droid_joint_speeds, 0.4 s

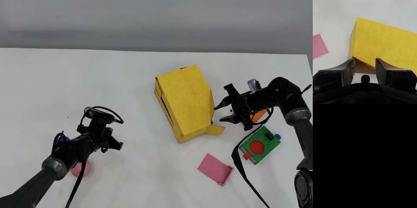R joints -2 112 -85 35 67 46, 391 -162 218, 7 53 -84, 82 45 35, 33. L joints -16 90 -42 -20 14 26, 337 191 173, 52 -24 -82, 40 92 -1, 0. Camera 37 43 1065, 41 0 -91, 2 -100 1

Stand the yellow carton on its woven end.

[-0.20, -0.10, 0.30, 0.24, -0.04, 0.28, 0.73, 0.00, 0.00, 0.00, 0.00, 0.00, 0.00, 1.00]
